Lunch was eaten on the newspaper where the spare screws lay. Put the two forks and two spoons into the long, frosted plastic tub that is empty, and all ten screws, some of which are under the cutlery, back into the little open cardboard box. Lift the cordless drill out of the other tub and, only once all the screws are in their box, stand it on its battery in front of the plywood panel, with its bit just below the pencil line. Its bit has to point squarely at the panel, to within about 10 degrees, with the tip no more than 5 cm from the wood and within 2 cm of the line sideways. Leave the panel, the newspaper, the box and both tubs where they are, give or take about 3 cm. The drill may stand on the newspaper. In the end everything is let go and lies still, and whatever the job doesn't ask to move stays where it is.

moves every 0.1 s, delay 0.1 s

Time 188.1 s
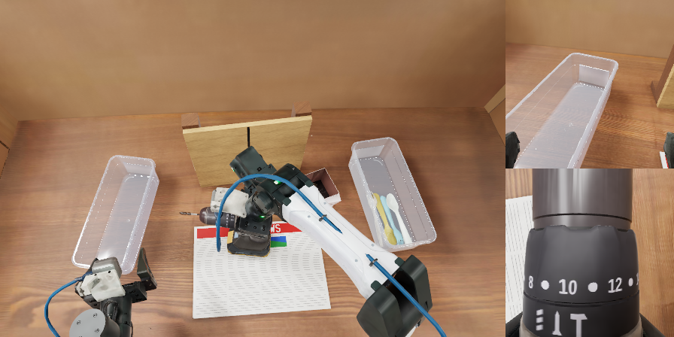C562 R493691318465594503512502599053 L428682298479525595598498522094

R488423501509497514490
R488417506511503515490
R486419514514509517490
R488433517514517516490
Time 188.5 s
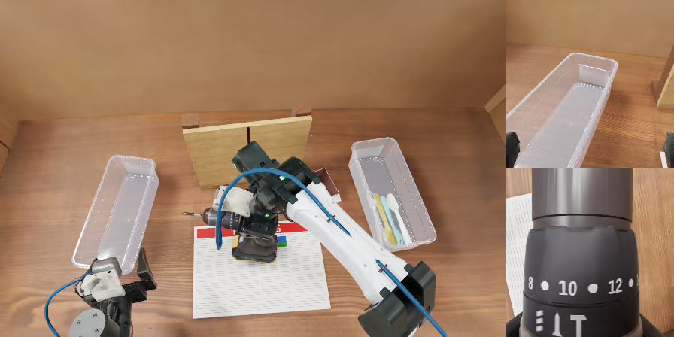C562 R495682317465594503517504598053 L428682298479525595598498522094

R494444514512524514490
R497450514511529513490
R497454512511532512490
R499460509509533510490
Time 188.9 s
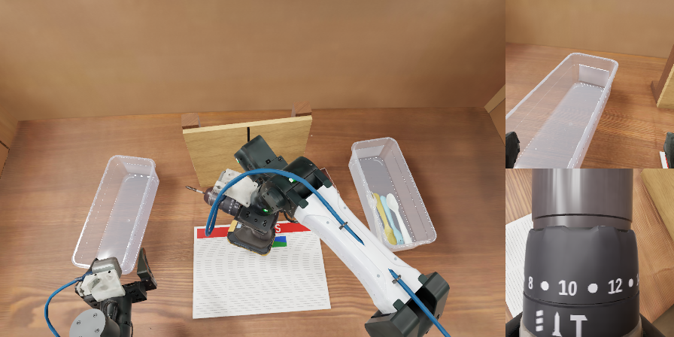C562 R496676320465592517545500589053 L428682298479525595598498522094

R501465508508533510490
R501467511509534510490
R502465514510535510490
R504463515511536509490
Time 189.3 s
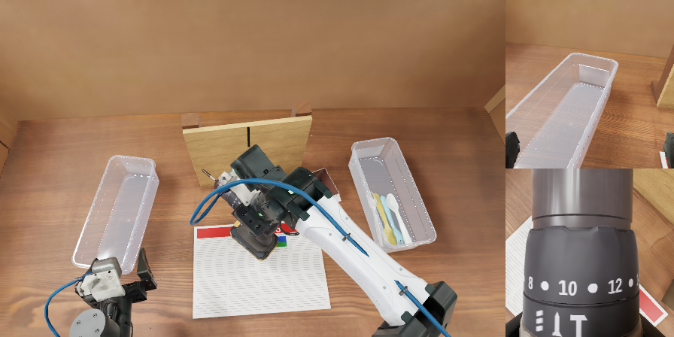C562 R498677319474593525573502569053 L428682298479525595598498522094

R504462515512536509490
R506463515512536508490
R507464516513536508490
R507466518514535508490
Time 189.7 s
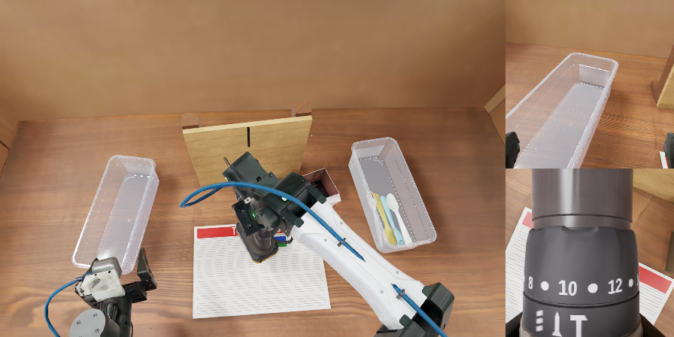C562 R501677319486594531592501539053 L428682298479525595598498522094

R505468521515535507490
R502482522515525506490
R498496523515515505490
R495502523514507504490
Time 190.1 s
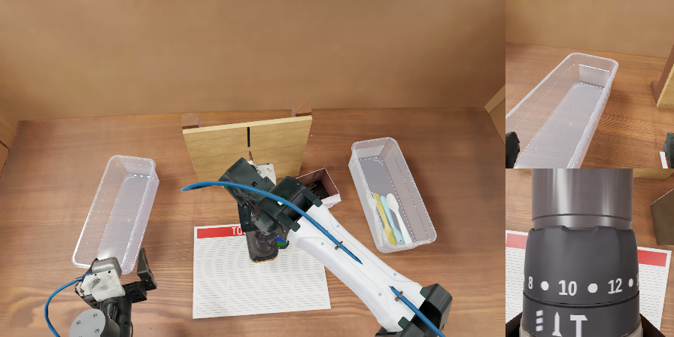C562 R502680321492592537599503513053 L428682298479525595598498522094

R498500516512503502490
R499494514512501501490
R496490517514501503490
R495489515511500502490
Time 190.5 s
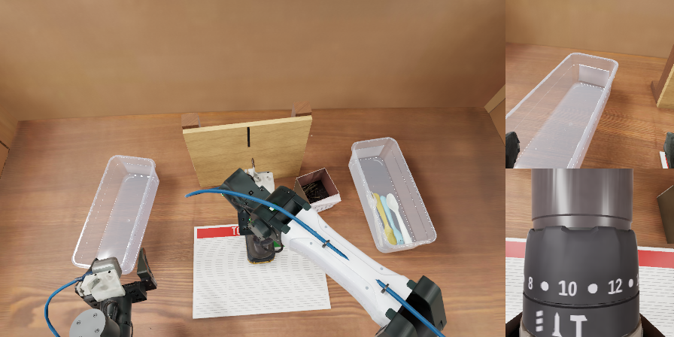C562 R503690321495593536599502510053 L428682298479525595598498522094

R497491511507499499490
R498498507503498497490
R499509503500498496490
R499508503500498496490
R498508504500498496490
R498508504501498496490
R498507504501498497490
R498508504500498496490
R499508504500498496490
R498508504500498496490
R498507504501498496490
R499507503500498496490
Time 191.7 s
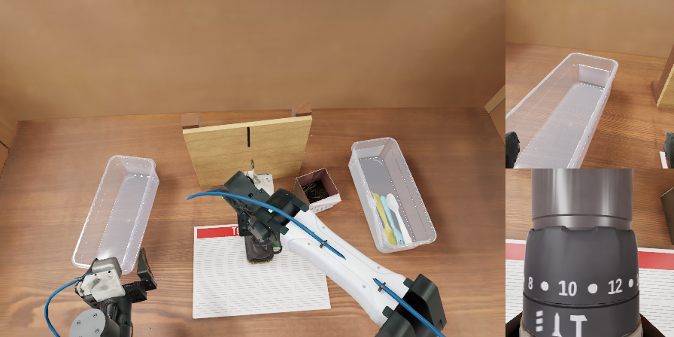C562 R502691321495593536599502510053 L428682298479525595598498522094

R500507503500498497490
R501506502
R501506501
R502506501
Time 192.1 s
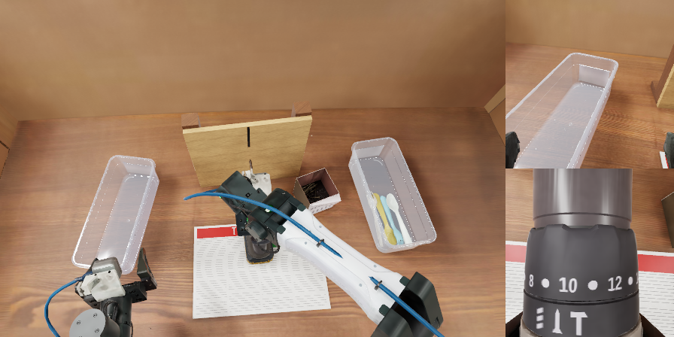C562 R502692322495593537599501511053 L428682298479525595598498522094

R502505501499499498540
R502506500499499498540
R501505500499500499532
hold
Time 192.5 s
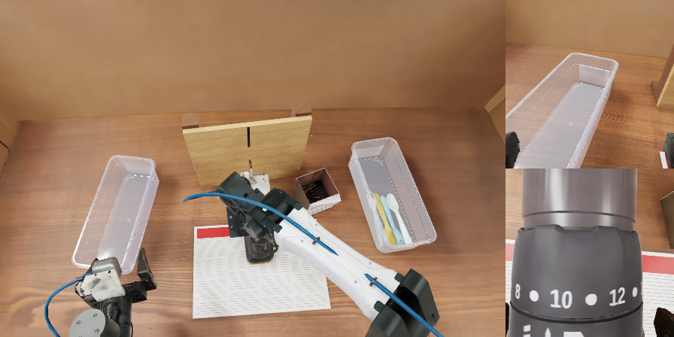C562 R502694322498593536599498513093 L428682298479525595598498522094

R501497499
R501497499
R500497499
R501483496
R501468494
R499445492502501503500
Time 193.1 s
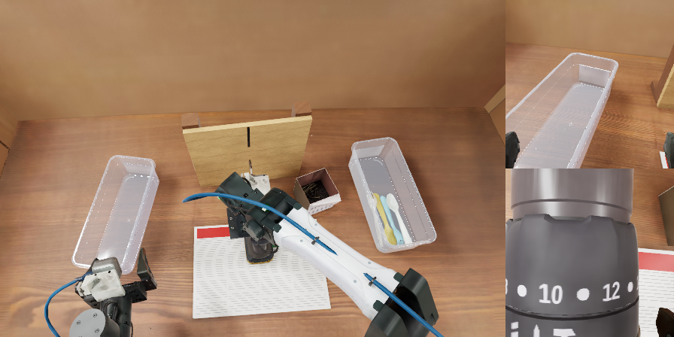C562 R505693320502595532599494513094 L428682298479525595598498522094

R495428492505501506500
R505436480505501507500
R517449468505502507500
R532465455504503507500
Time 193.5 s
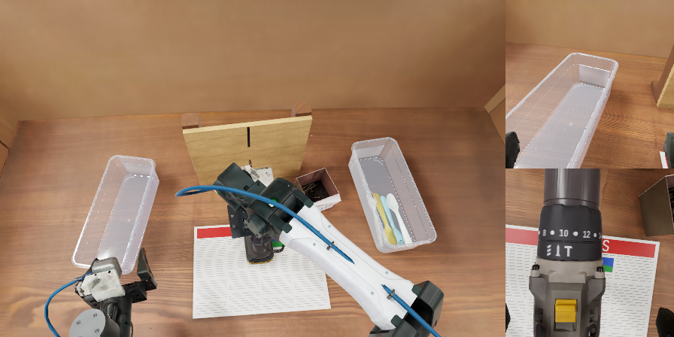C562 R507676315502594533599493515094 L428682298479525595598498522094

R540474448504503507500
R539484450503503506500
R533491457501503505500
R519495473501504504500
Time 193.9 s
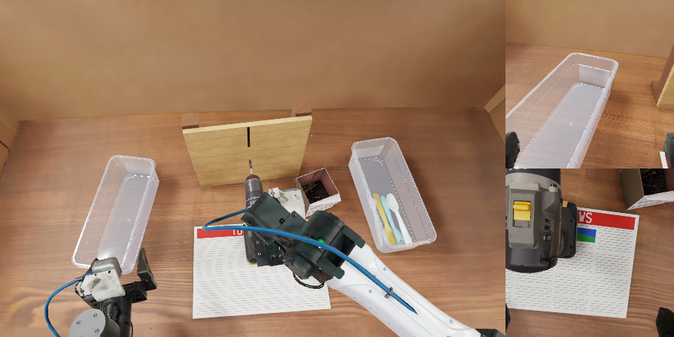C562 R519670299499593536599495515094 L428682298479525595598498522094

R509496486501504504500
R503497494501504504500
R502497495500503504500
R502496495500503504500
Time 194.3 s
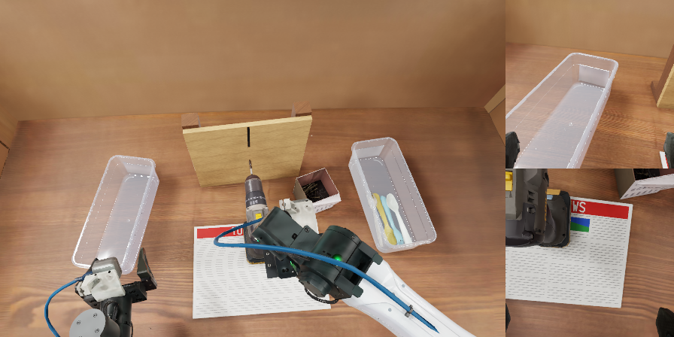C562 R521670297499593536599495514094 L428682298479525595598498522094

R502496495500503504500
R501496495500502504500
R501497496500501503500
R499499497
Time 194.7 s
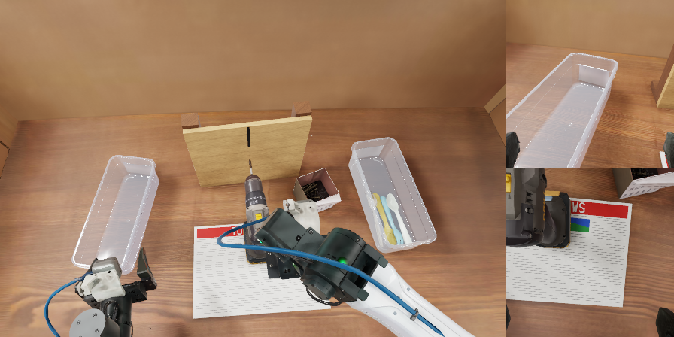C562 R522669296498593537599498512094 L428682298479525595598498522094

R498501498
R498501498
R498501499
hold
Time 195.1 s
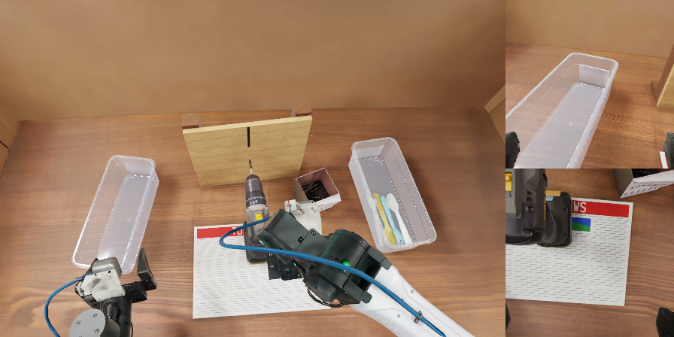C562 R522669296497593537599499512094 L428682298479525595598498522094

hold
hold
hold
hold
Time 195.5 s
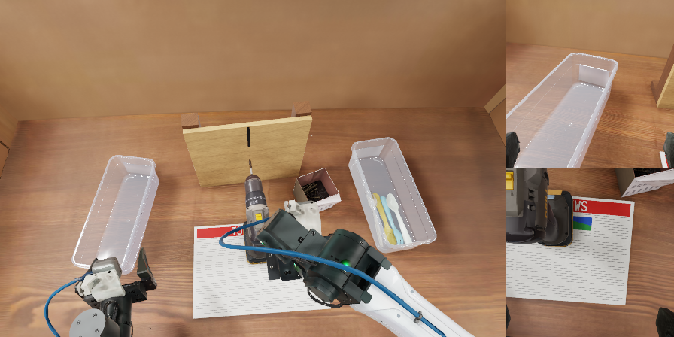C562 R522669296497593536599499512094 L428682298479525595598498522094

hold
hold
hold
hold
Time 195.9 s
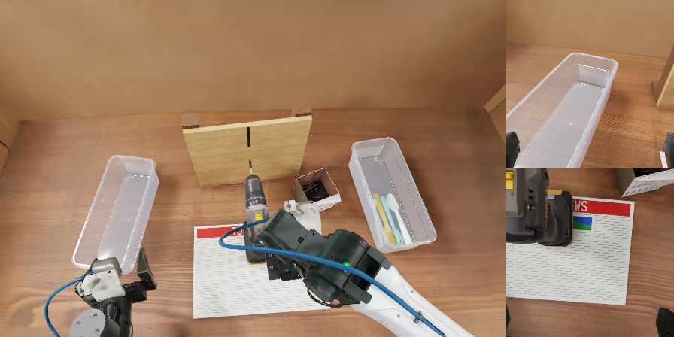C562 R522669296497593536599499512094 L428682298479525595598498522094

hold
hold
hold
hold
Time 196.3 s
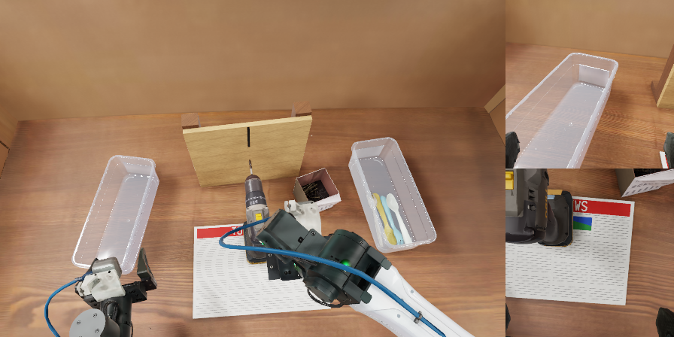C562 R522669296497593536599499512094 L428682298479525595598498522094

done
